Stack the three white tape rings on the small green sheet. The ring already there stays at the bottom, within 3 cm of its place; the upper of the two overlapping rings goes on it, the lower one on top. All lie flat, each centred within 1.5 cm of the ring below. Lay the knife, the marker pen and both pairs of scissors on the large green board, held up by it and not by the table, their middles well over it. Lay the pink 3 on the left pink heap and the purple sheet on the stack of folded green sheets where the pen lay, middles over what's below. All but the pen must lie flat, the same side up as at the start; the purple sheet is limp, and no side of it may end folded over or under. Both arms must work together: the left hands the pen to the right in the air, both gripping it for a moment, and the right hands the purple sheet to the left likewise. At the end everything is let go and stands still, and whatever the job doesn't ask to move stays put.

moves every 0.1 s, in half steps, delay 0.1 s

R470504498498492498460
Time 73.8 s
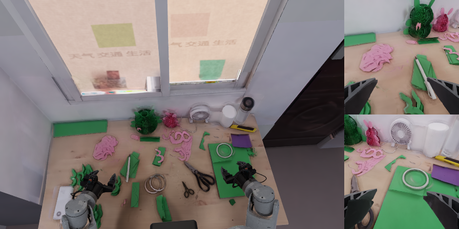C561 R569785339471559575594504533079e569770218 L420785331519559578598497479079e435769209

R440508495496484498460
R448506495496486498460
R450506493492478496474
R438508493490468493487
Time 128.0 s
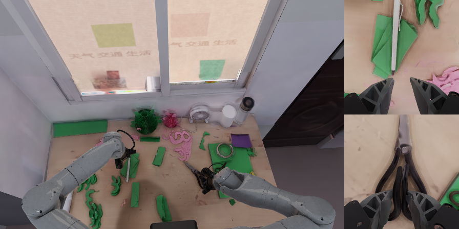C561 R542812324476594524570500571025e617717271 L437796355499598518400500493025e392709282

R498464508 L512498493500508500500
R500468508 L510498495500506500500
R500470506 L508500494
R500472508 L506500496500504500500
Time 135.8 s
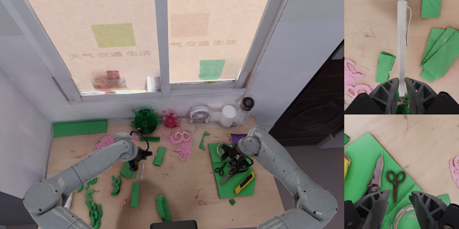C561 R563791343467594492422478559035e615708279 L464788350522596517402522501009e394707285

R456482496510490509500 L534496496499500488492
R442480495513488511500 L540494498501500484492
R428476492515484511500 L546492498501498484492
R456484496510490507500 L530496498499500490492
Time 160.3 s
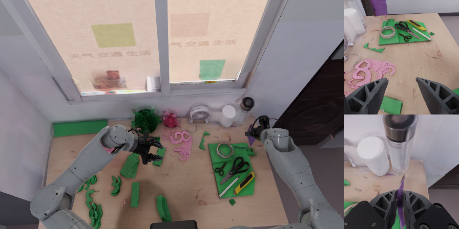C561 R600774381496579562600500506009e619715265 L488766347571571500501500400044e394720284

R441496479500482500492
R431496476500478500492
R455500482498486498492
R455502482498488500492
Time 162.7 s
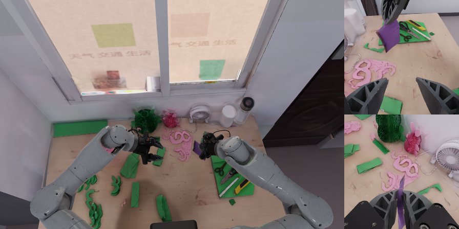C561 R531770358456579543570500572009e615720276 L488766347571571500501500400044e394720284

R455500484498482500492
R459500488500480500492
R449502483500472500492
R443500481500468500492e482484535
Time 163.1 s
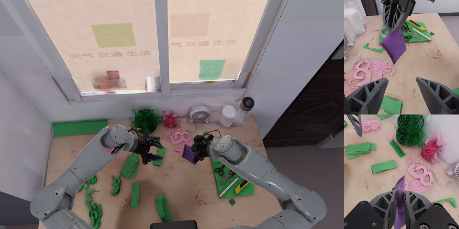C561 R520770354449579535556500583009e612721281 L488766347571571500501500400044e394720284

R449498483500468500492e482478535
R458498490500468500492
R460500490500468500492
R480500495500482500492
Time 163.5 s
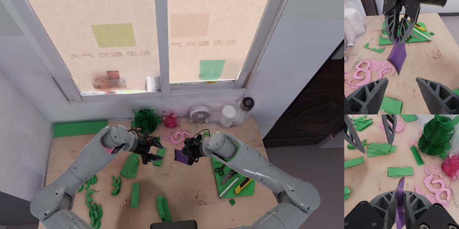C561 R510770351442579521534500594009e608719288 L488766347571571500501500400044e394720284

R482500495500482500492
R478502493500476500492
R482500497500484500492
R486500497500484500492e489482517
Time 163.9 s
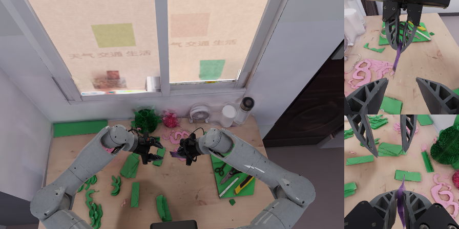C561 R505769349440579512520500598009e605717292 L488766347571571500501500400044e394720284

R484502495500480500492e487480519
R488502499502484498492
R492500500500488498492
R494500498500490500492
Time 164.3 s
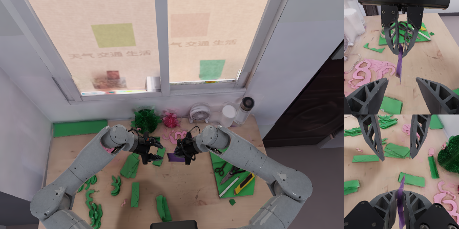C561 R502769348439579505508500600009e602715296 L488766347571571500501500400044e394720284

R492502498500492500492
R492504496500492498492
R492502498500492500492
R494500498500494500492
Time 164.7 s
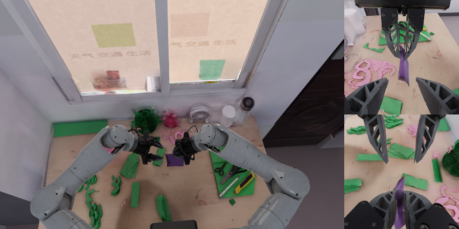C561 R500769347439579501501500600009e601714297 L488766347571571500501500400044e394720284

hold
hold
hold
hold
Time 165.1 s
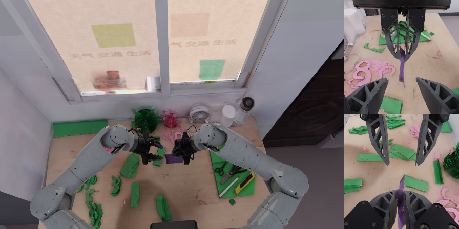C561 R500769347439579500500499600009e600714298 L488766347571571500501500400044e394720284

hold
hold
L514514501
L526526501
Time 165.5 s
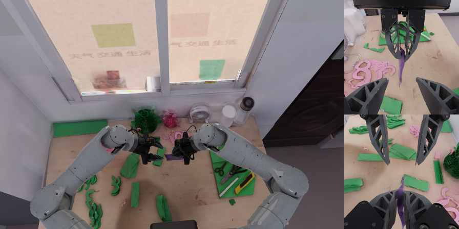C561 R500769347439579500499500600009e600714298 L488766348571571500501500400044e395721284

L530532498
L522528499
L518522499
L510514501
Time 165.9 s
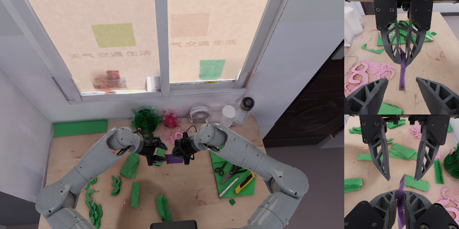C561 R500769347439579500499500600009e600714298 L493771348571571500500500400044e397723286

L510512501
L510514501
L510514499
L508512500
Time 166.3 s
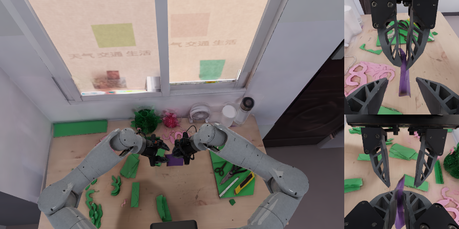C561 R500769347439579500499500600009e600714298 L496773347571571500500500400044e398724287

L508510500
L506510500
L506510500
L504508500
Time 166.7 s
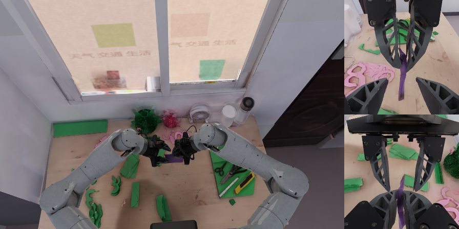C561 R500769347439579500499500600009e600714298 L497775347571571500500500400044e399725288

L502504500500500500460
L502502502500500500460
L500502500500500500471
L500502500500500500491
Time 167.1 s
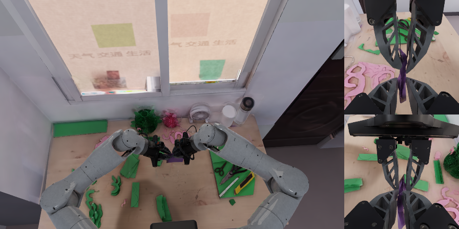C561 R500769347439579500499500600009e600714298 L498776348571571500501500400009e399725288

L500502500500500500492
L500500500500500500492
L500500500500500500492
hold
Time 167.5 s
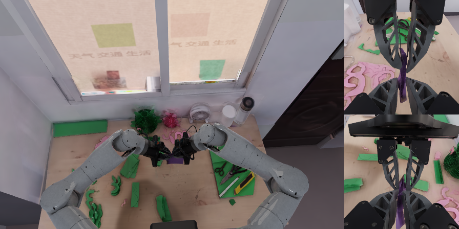C561 R500769347439579500499500600009e600714298 L498776348571571500501500400009e399725288

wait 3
R500500500500500500522
R500500500500500500522
R500500500500500500515
hold
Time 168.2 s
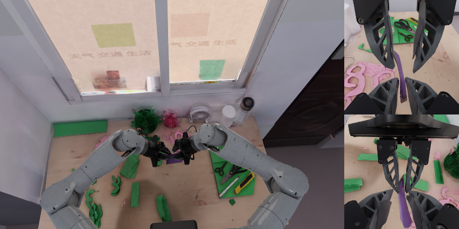C561 R500769347439579500499500600028e600714298 L498776348571571500501500400009e399725288

hold
hold
hold
hold
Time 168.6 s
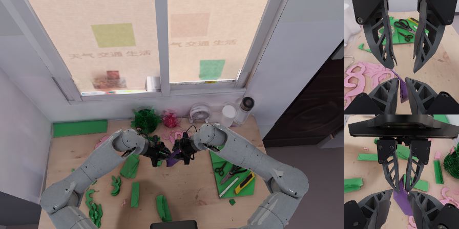C561 R500769347439579500499500600028e600714298 L498776348571571500501500400009e399725288

hold
R514482501
R530462502
R542448502 L478502491500494500492
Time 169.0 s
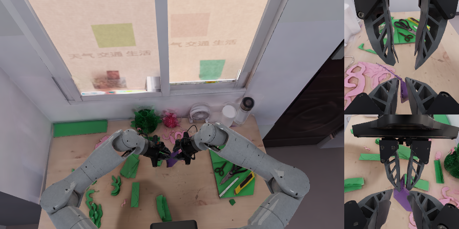C561 R502767347439579499499500600028e601713297 L498776348571571500501500400009e399725287

R544442502 L457504484500486500492
R538450502 L457502482500486500492
R538454500 L453500475500484500492
R542454494 L441502473500480500492
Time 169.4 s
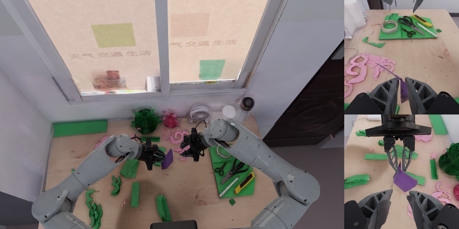C561 R510757347439579499499500600028e605709293 L490777345570571507510500400009e393724280

R542454496 L439504473500482500492
R536462496 L443502471500482500492
R530468496 L439502473500480500492
R526472497 L441504473500482500492
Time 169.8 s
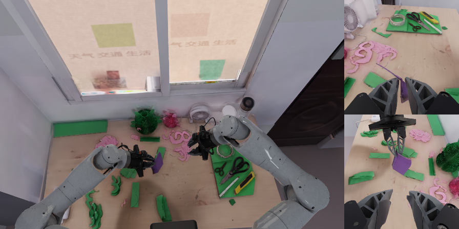C561 R518749345439579499499500600028e609706288 L477777340568571517525500403009e385722266

R514482499 L441502473500482500492
R504492500 L437502471500480500492
L439504473500480500492
L441506473500480500492
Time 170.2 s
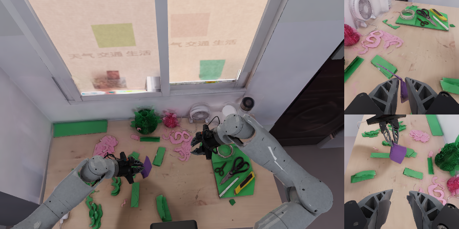C561 R520747345439579500499500600028e610705287 L464778335565571528539500408009e380716251

L439508473500480500492
L463508482498490500492
L478522493498494500492
L476534501500494500492
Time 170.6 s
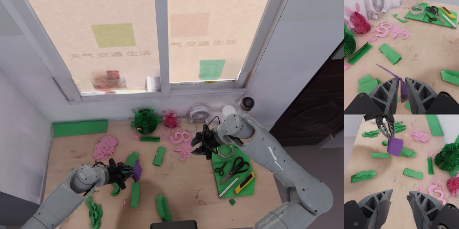C561 R520746345439579500499499600028e610705286 L454780331562570535548500413009e379710241

L471542512
L477540525
L480534533496500498492
L476532537
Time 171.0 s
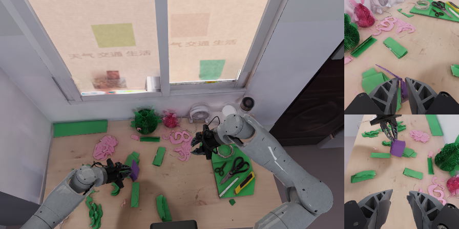C561 R520746345439579500499499600028e610705286 L449787335561571536550500414009e379713244

L472528545490500495492
L471526547484500491492
L469526550483498489492e517552549
L471528547479498489492e521554551
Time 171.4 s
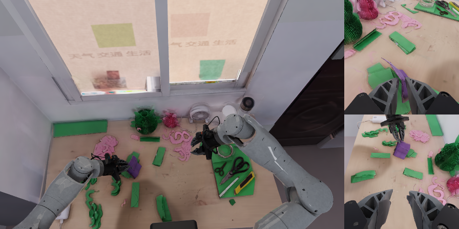C561 R520746345439579500499499600028e610705286 L444793343565570529549490413009e381719253

L476534541481496489492
L478536537483496489492
L483534527484498491492
L487534521488498493492
